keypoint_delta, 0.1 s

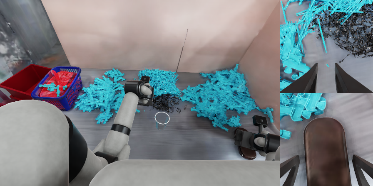R 493 616 290, 20 84 51, 94 -2 -34, 81. L 24 564 483, 14 86 48, 98 -4 -22, 25. Base. Camera 642, 0 72 69, 100 0 0

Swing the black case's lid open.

R505499487491498496486501511 L500500500495500501504500499
